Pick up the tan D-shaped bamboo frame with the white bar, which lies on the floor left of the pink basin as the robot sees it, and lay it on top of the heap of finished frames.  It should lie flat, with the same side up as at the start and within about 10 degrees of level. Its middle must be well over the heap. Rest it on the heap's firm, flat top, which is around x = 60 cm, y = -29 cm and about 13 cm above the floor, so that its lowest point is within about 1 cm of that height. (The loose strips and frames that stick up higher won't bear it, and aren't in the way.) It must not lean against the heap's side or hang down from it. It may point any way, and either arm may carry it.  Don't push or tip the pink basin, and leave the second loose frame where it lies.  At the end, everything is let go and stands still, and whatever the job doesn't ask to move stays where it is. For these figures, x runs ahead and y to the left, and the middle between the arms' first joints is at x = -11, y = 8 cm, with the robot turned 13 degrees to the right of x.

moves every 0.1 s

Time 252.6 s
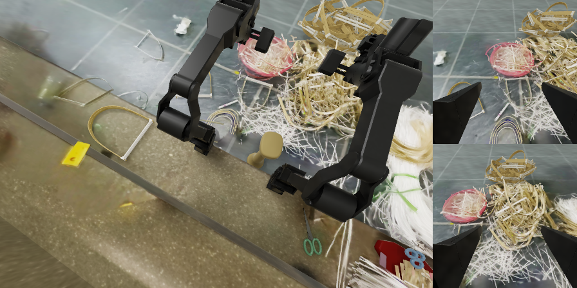C571 R601606348535564568589501454087 L525608388534566568589501455087

L493504504
L485508508499500501500
L473515514497499502500
L466518518497500502500
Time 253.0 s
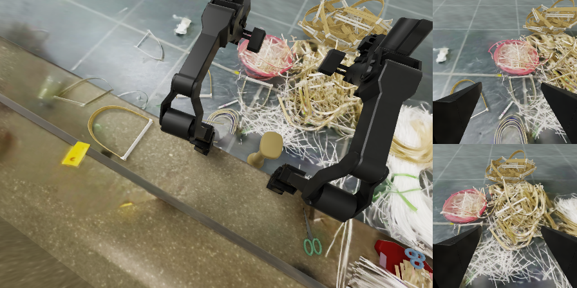C571 R601606348535564568589501454087 L517613392532568566590501456086

L457525523496500502500
L451528526495499502500
L450530528495499502494
L450530528496500502494
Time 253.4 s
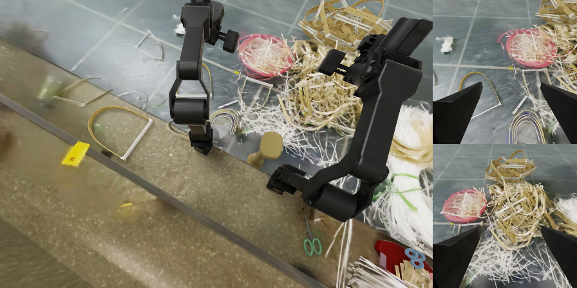C571 R601606348535564568589501454087 L498624402530573561590499457080

L451531528496500502489
L452532528496500503500
L453533528496499503488
L453534528496499502500
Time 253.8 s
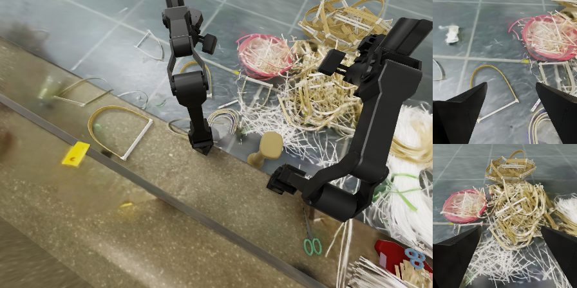C571 R601606348535564568589501454087 L478638412527578557591499458066

L454536528496499502488
L455536528496500503500
L457539529496500503488
L458540529496499502500
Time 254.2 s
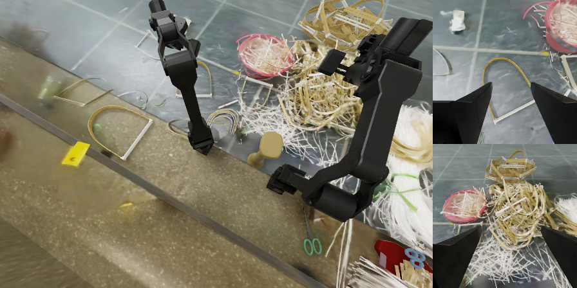C571 R601606348535564568589501454087 L461654423524582552591499458051

L461543528496499502488
L463545528497500502500
L468549527497500502495
L472551527497500502500
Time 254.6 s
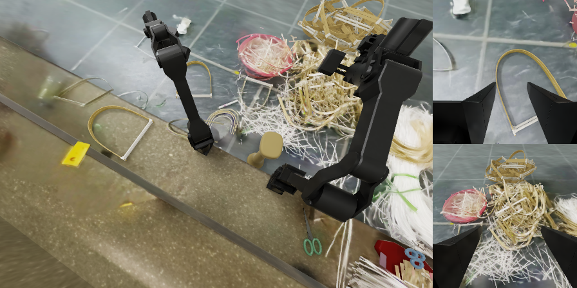C571 R601606348535564568589501454087 L447674433523585547591498459044

L481548523
L487542519
L494533514500500501500
L498527511
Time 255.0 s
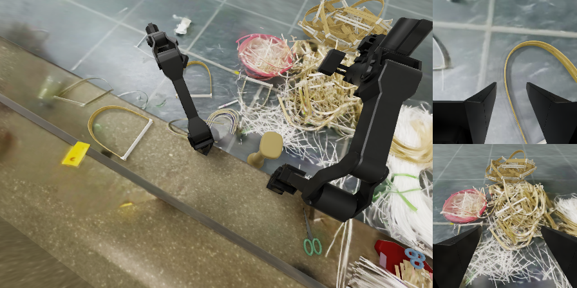C571 R601606348535564568589501454087 L443690439522586546591499459043

L499517507
L500512504
L499505502
hold
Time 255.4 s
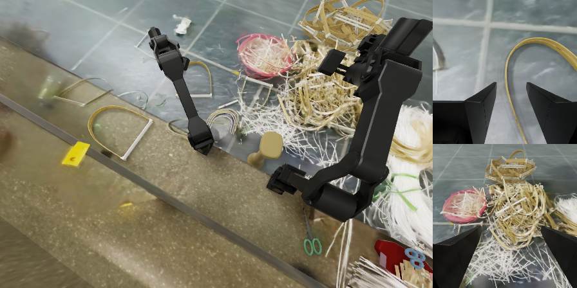C571 R601606348535564568589501454087 L443695441522586546591499459043

hold
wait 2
L500505505
L501512509
L502519511
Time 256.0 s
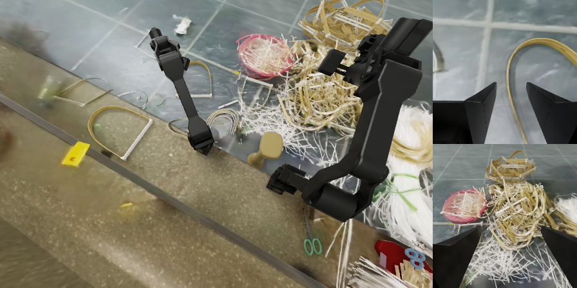C571 R601606348535564568589501454087 L443698443521586546591499459043

L502523512
L502525512499499500500
L503524511
L503521508
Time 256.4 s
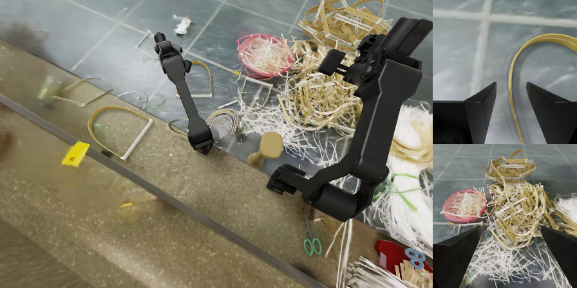C571 R601606348535564568589501454087 L444707447521587545591499459043

L502519505
L500515502
L500511501
L499506501
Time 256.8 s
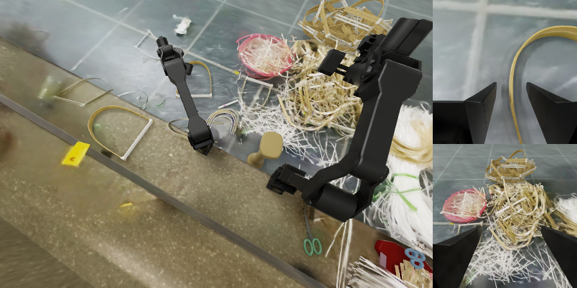C571 R601606348535564568589501454087 L445713448521587545591499460043

L500504501
L500502500500500500460
L500501500500500500460
L500501499500500500472
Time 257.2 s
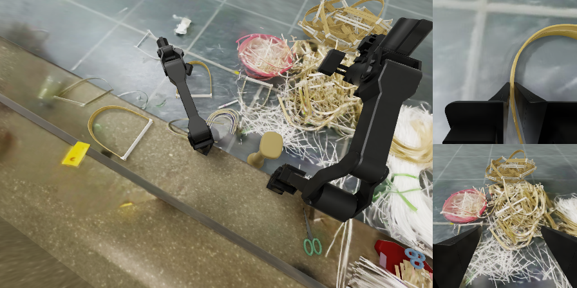C571 R601606348535564568589501454087 L444714448521587545591499460004

L500500500500500500494
hold
hold
hold
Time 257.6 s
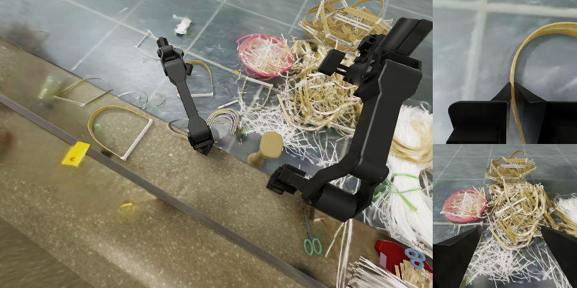C571 R601606348535564568589501454087 L444714448521587545591499460003

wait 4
L500492500
L500485500
L502469499
L503456498
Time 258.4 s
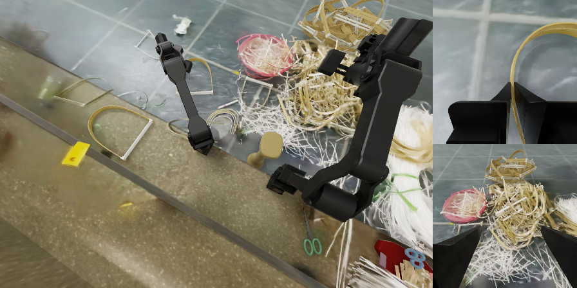C571 R601606348535564568589501454087 L445705448521587545591499460003

L506447497
L509446495
L510457494
L509468495
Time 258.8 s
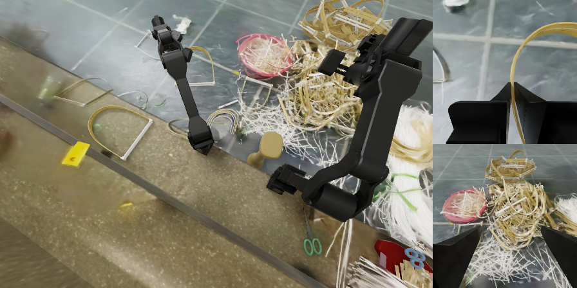C571 R601606348535564568589501454087 L448686447521587546591500459003

L505486497
L502496499
hold
hold
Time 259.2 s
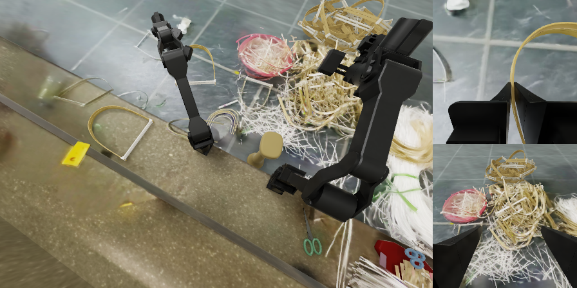C571 R601606348535564568589501454087 L448683447521587545591499459003

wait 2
R493501505500498500500 L505492498
R486501510500496500500 L508484496
R474503518499492500500 L518472493
R468504524499490500500 L526465490
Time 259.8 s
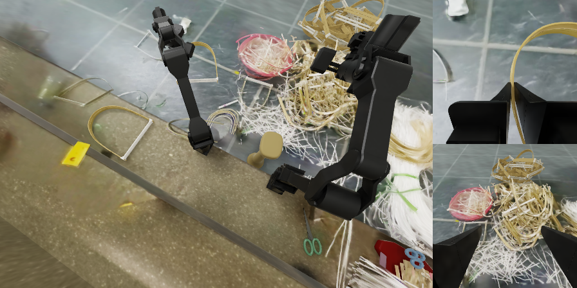C571 R594607354529565570592501461087 L453676445521587545591500459003

R459506531500487500492 L539462484
R454508534500485499492 L547462481500501499497
R452511537499485499489 L553467478
R454513537499486500491 L556472477
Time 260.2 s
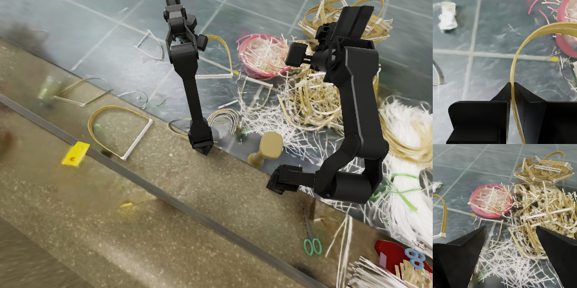C571 R576611367515566574598500480067 L472661438521587545591499459003

R456517536500487500485 L558480475
R457521536500487500495 L559484476500500499497
R461529535499487499484 L552490478
R465533534499488499500 L546494480
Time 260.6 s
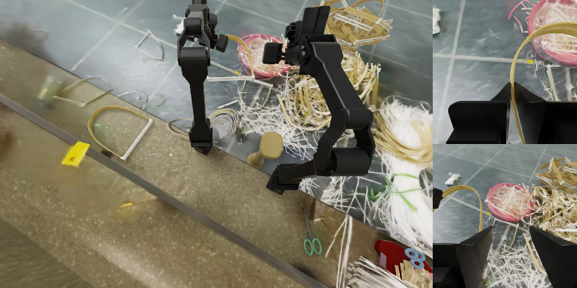C571 R559621381503566575600499497046 L494655429522587545591499458003

R474534528500492500491 L534497485
R481534523500495500500 L528498488
R490530516 L518498493
R495525511500498500500 L511500495
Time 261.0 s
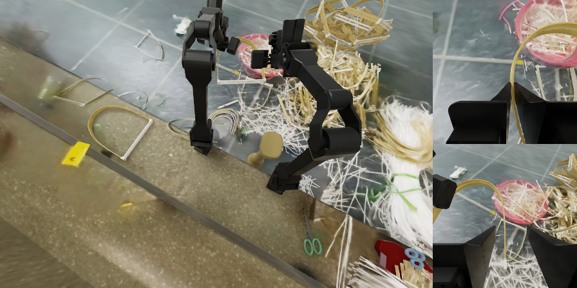C571 R553634390498567574600499504044 L504654425521587545591499458003

R497516506 L505500497
R498511504
R499505502
hold
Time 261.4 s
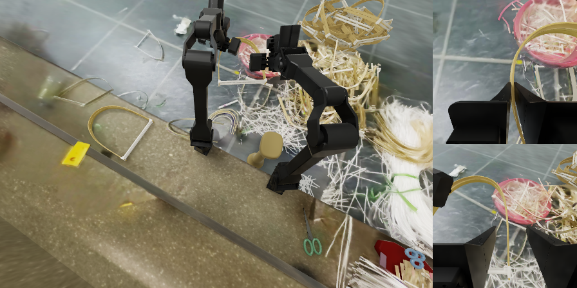C571 R552638391497567575600499505043 L505654424521587545591499459003

hold
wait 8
R499508503
R500514508
R499523511499499500500
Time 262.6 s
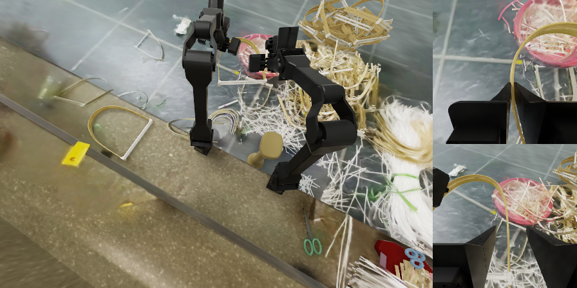C571 R552642393497567575600499505043 L505654424521587545591499459003

R499526512
R499525509
R499520506
R500515503
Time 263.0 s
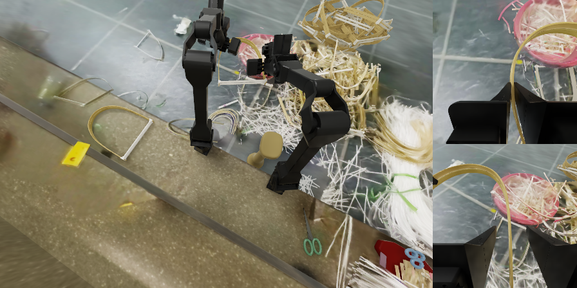C571 R552650396496567574600499506043 L505654424521587545591499459003

R500513501
R500508500
R500505500
R501503500499499500460
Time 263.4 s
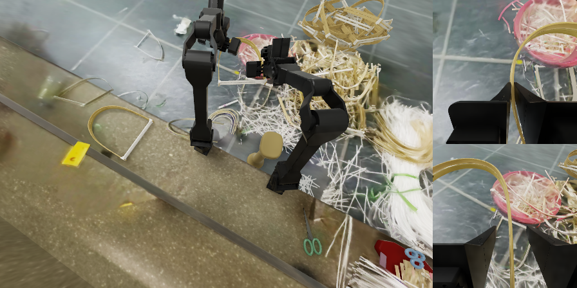C571 R552653396496567574600499506036 L505654424521587545591499459003

R500502500499499500460
R499501500500500501472
R500502500500500500494
hold
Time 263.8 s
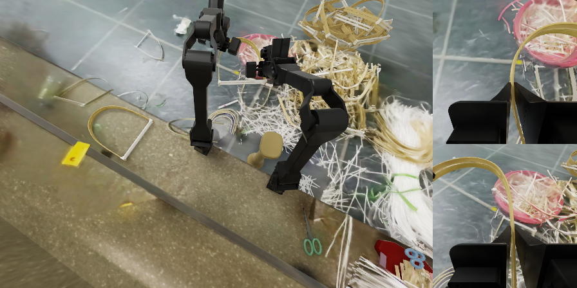C571 R551654396495567574600500507003 L505654424521587545591499459003

hold
hold
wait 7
L500501500500500500540
L500500501500500500540
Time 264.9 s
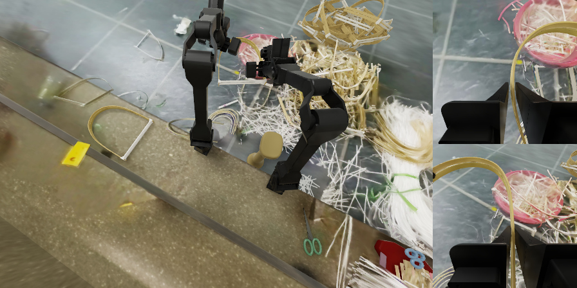C571 R551654396495567574600499507003 L505654424521587545591499459021

L500500500500500500533
L501500500500501500511
hold
hold
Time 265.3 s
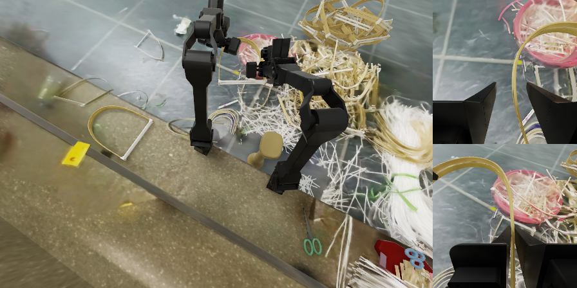C571 R552654396496567574600499507003 L505654424522586545591499459043

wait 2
L498487496
L495474492
R507500500 L489461485
R513500500500501500498 L484455479
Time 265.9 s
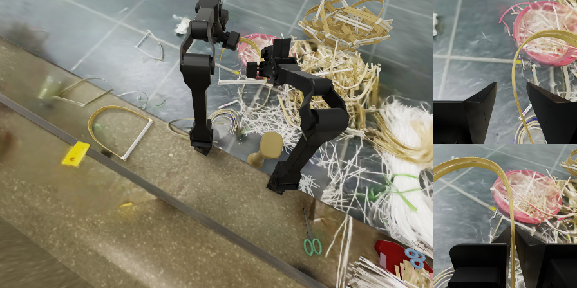C571 R553654396496567574600499506003 L502643420522587545591499459043

R524500501500504501498 L479455474
R530501503500506500498 L476457472
R541501504500508500498 L476466474
R550502504500511500498 L479472476
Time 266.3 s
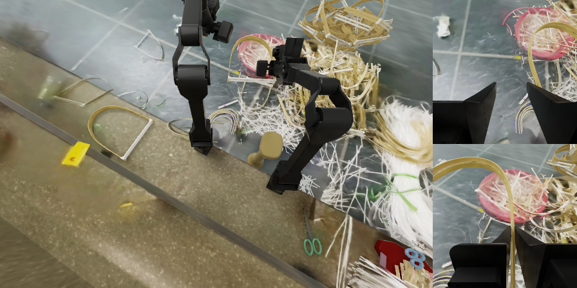C571 R567654398502567574600500497003 L493627410522586545591499459043

R557503505500514501498 L483480481
R561503505501515500498 L486484485
R563503506501517500498 L491490490
R563505505500517500498 L495494494
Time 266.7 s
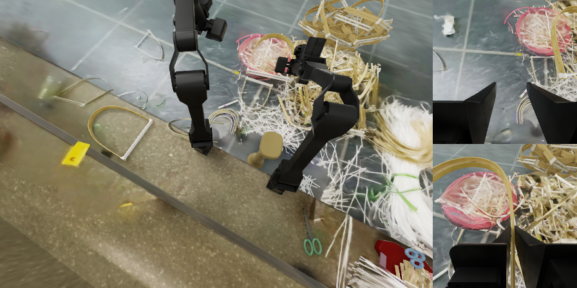C571 R591656400518567572597500476003 L488621405522586545591499459043

R562506506500518501498 L498497497
R562507505500518501498 L499499499
R562508505500518500498
R562509505500518500498
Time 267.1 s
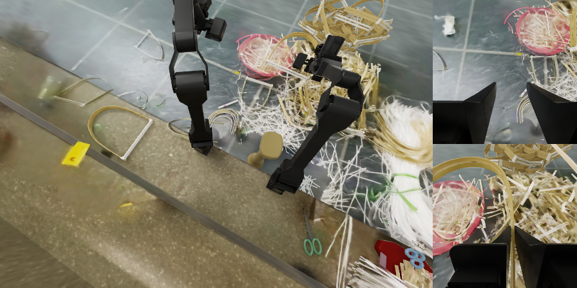C571 R616659402535567565588500453003 L487621404522586545591499459043

R562511505500519500498
R562510505501519501498
R561515504501519501498
R561517505500519500498
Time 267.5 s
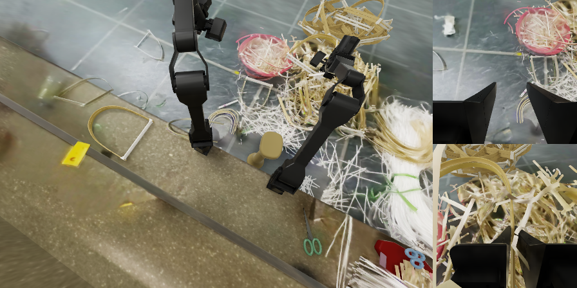C571 R640665404550567554573501432003 L487621404522586545591499459043

R553519504500516500498
R545517504500514500498
R535519503500511500498
R527519503500509500498
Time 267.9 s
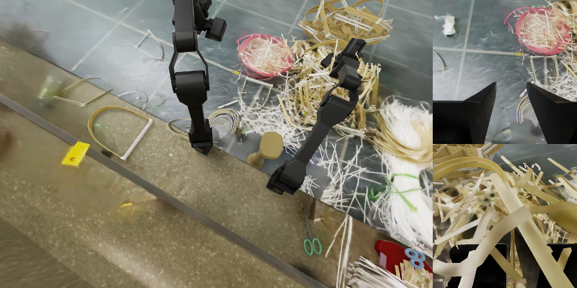C571 R657673405559568544559500420003 L487621404522586545591499459043

R519519501501506500498
R513516500501504500498
R507513500
R504510500
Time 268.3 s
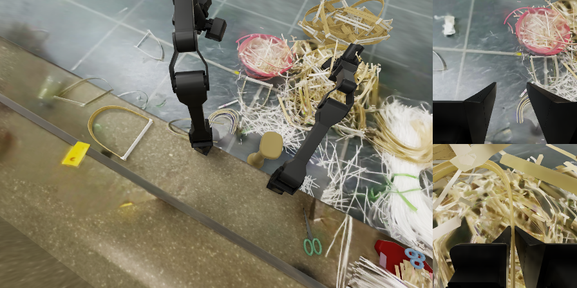C571 R661679405561567541556500417003 L487621404522586545591499459043

R501507501
R501505500
R501503500
hold
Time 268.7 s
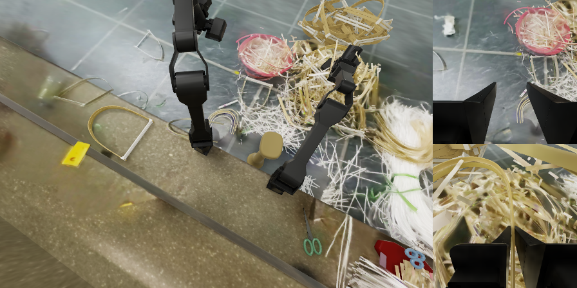C571 R661680405561567542556501417003 L487621404522586545591499459043

hold
hold
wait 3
R499500500500501500537
R500500500500501500537
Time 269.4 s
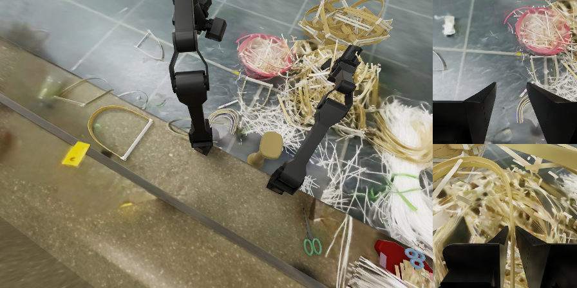C571 R661681405562567541555501417020 L487621404522586545591499459043

R500500500500500500530
R500500500500500500508
hold
hold
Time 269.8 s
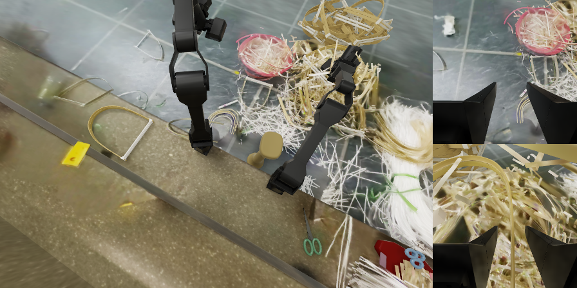C571 R661681405562567541555501416039 L487621404522586545591499459043

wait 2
R498490498
R497481496
R493469490
R489461484
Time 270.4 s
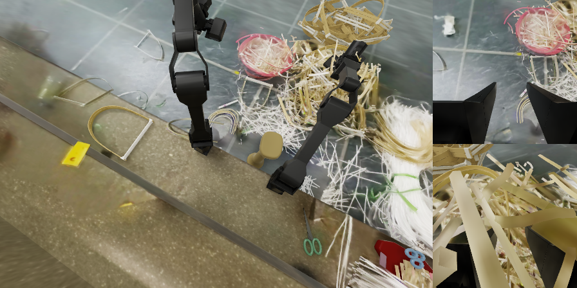C571 R660672402562567541555501416039 L487621404522586545591499459043

R482457476
R477456469
R477464469
R479470472
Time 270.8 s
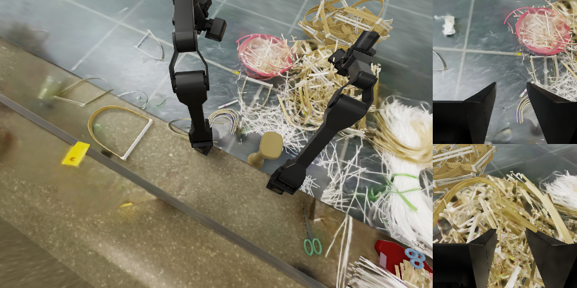C571 R652655391562567541555501416039 L487621404522586545591499459043

R483479478
R486486482
R491490488
R494494492
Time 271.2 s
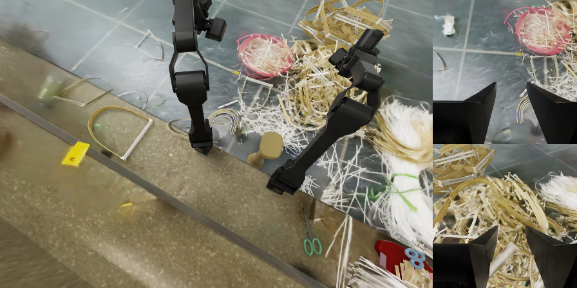C571 R647649385562567541555501416039 L487621404522586545591499459043

R497497496
R499499498
hold
hold
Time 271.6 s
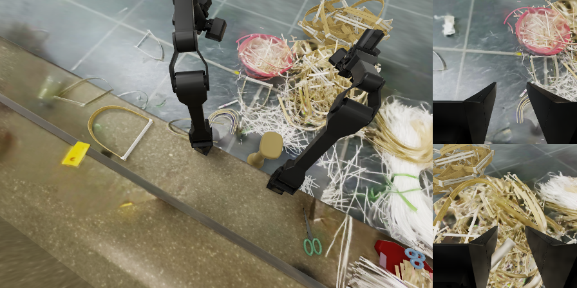C571 R646648384562567541555501416039 L487621404522586545591499459043

hold
hold
hold
hold
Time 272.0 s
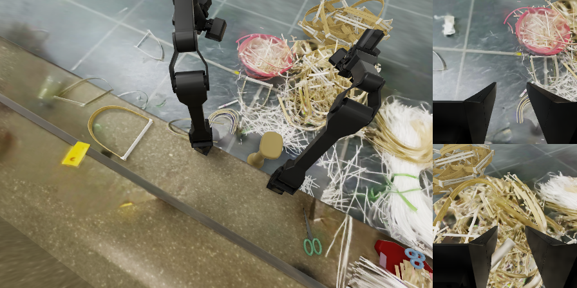C571 R646648384562567541555501416039 L487621404522586545591499459043

hold
hold
hold
hold
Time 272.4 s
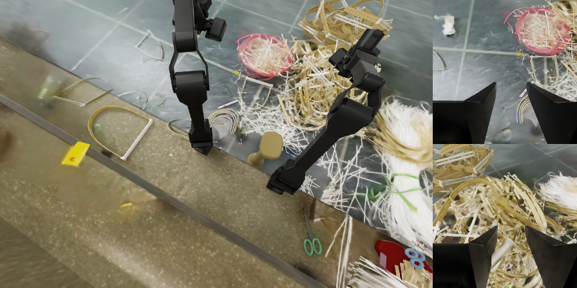C571 R646648384562567541555501416039 L487621404522586545591499459043

hold
hold
hold
hold
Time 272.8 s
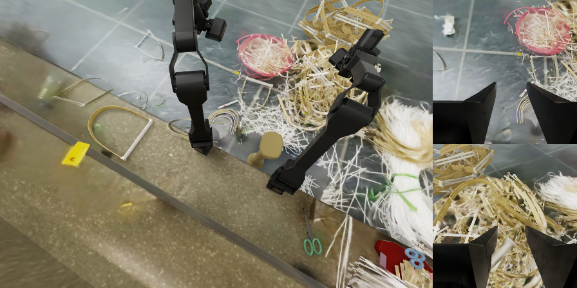C571 R646648384562567541555501416039 L487621404522586545591499459043

done
